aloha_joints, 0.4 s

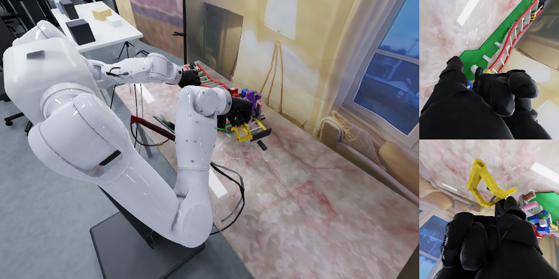R joints -71 -55 61 -129 -86 21 74, 445 -172 260, 11 23 -97, -92 38 -1, 9, tips -8 -140 175, -8 -163 177, -18 -134 104, -4 -136 98, 14 -135 95. L joints 67 -50 -48 -121 84 -1 -60, 452 151 193, 1 -3 -100, 100 -8 1, 34, tips 6 131 196, 7 177 185, 1 131 108, 14 131 99, 30 132 94. Camera 39 -550 773, 39 54 -75, 81 -59 0
[1.172, -0.867, -0.840, -2.106, 1.468, -0.016, -1.051, 0.36, 0.006, 0.131, 0.196, 0.007, 0.177, 0.185, 0.001, 0.131, 0.108, 0.014, 0.131, 0.099, 0.030, 0.132, 0.094, -1.241, -0.958, 1.064, -2.244, -1.508, 0.371, 1.297, 0.10, -0.008, -0.140, 0.175, -0.008, -0.163, 0.177, -0.018, -0.134, 0.104, -0.004, -0.136, 0.098, 0.014, -0.135, 0.095]

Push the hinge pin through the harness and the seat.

[1.267, -0.836, -0.714, -2.145, 1.680, 0.052, -1.098, 0.35, 0.006, 0.131, 0.196, 0.007, 0.177, 0.185, 0.001, 0.131, 0.108, 0.014, 0.131, 0.099, 0.030, 0.132, 0.094, -1.014, -1.069, 1.001, -2.117, -1.492, 0.277, 1.396, 0.00, -0.008, -0.140, 0.175, -0.008, -0.163, 0.177, -0.018, -0.134, 0.104, -0.004, -0.136, 0.098, 0.014, -0.135, 0.095]
